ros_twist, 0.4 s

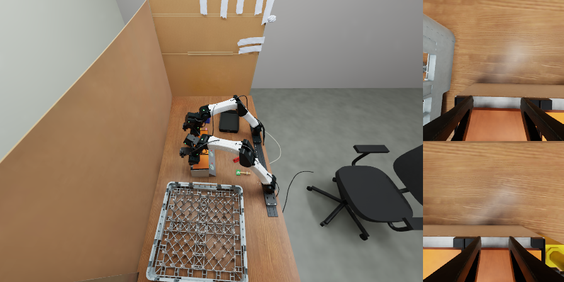R 527 -133 144, 42 1 -91, 5 -100 0, 35. L 518 82 140, 41 2 -91, 3 -100 0, 59. Camera 379 622 1060, 0 -61 -79, -100 0 0

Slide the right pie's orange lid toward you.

right_twist: {linear: {x: -0.008, y: 0.001, z: -0.068}, angular: {x: 0.00, y: 0.05, z: -0.02}}
right_gripper: {position: 0.034}
left_twist: {linear: {x: -0.009, y: -0.003, z: -0.054}, angular: {x: -0.01, y: 0.06, z: 0.02}}
left_gripper: {position: 0.060}
